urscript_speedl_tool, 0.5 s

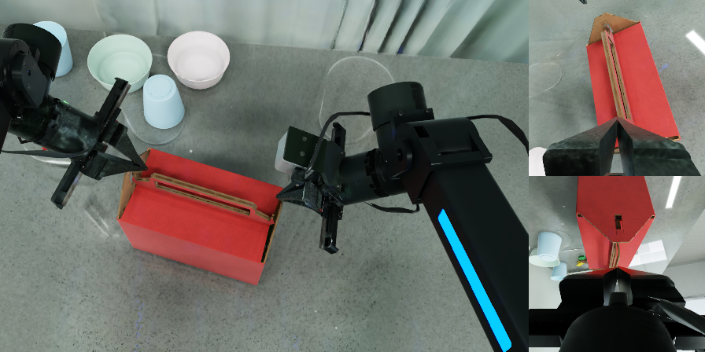R 80 605 238, -70 72 5, -16 -9 -98, 0. L -115 608 278, 64 77 -1, -44 35 -82, 0. Camera 853, 8 91 40, 100 -8 0

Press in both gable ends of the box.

speedl(in_tool([0.083, 0.006, 0.023, -0.03, -0.14, -0.17]), a=5) # right
rq_move(255) # right
speedl(in_tool([-0.027, -0.002, -0.026, 0.15, -0.29, 1.15]), a=5) # left
rq_move(255) # left
